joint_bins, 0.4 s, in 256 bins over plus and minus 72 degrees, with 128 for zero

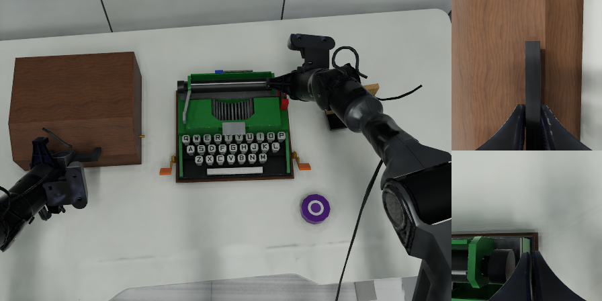R joints 16 119 -82 0 26 18, 497 -184 84, 50 14 -85, -3 -98 -18, 0. L joints 3 96 -30 41 -25 53, 365 254 87, 72 -26 -65, -67 0 -74, 9. Camera 23 -17 946, 37 -2 -93, -7 -100 0

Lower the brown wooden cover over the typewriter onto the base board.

126 123 131 131 129 122 0 128 123 128 131 129 124 0
